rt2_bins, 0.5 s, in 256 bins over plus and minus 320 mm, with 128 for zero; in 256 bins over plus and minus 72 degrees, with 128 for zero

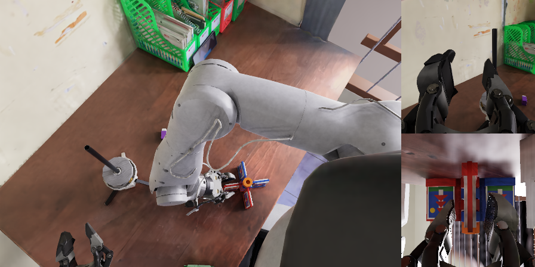R 189 -187 47, -63 -32 -71, 46 -89 0, 37. L 458 59 350, 61 -74 28, -75 -65 -9, 31. Camera 229 -14 903, 12 -34 -93, -94 -34 0

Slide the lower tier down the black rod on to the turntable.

0 128 128 136 128 128 128 255 128 128 128 128 128 128 188
